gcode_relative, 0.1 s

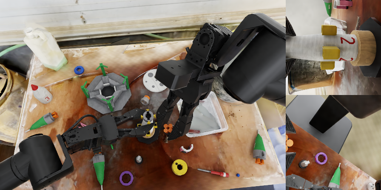R 281 -80 276, -47 30 -83, 78 58 -23, 32. L 356 -41 147, 26 -93 -25, 96 27 0, 34. Camera 155 -5 761, 44 -3 -90, -7 -100 0

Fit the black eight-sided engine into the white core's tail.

T1 G91 G1 X13.9 Y-2.2 Z6.7 A1.1 B-1.3 C-3.4 S0.0
T2 G91 G1 X0.0 Y0.0 Z0.0 A0.0 B0.0 C0.0 S0.0
